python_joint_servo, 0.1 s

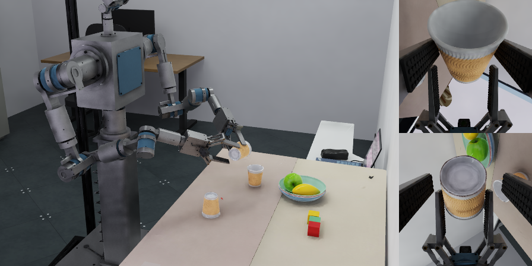R joints 107 -92 -85 -98 44 63 66, 574 -109 204, 73 57 -36, -49 9 -87, 76. L joints -104 -97 138 -102 -7 49 -109, 586 -70 206, 58 -71 -40, 49 -9 87, 63. Camera 1023 -1745 906, -32 88 -34, 94 34 0
right.servo_j([1.865, -1.603, -1.480, -1.710, 0.762, 1.094, 1.155])
right.gripper.move(0.076)
left.servo_j([-1.819, -1.684, 2.404, -1.777, -0.119, 0.863, -1.904])
left.gripper.move(0.063)

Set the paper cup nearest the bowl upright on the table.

right.servo_j([1.843, -1.576, -1.460, -1.775, 0.781, 1.145, 1.167])
right.gripper.move(0.078)
left.servo_j([-1.874, -1.645, 2.430, -1.727, -0.145, 0.845, -1.868])
left.gripper.move(0.061)
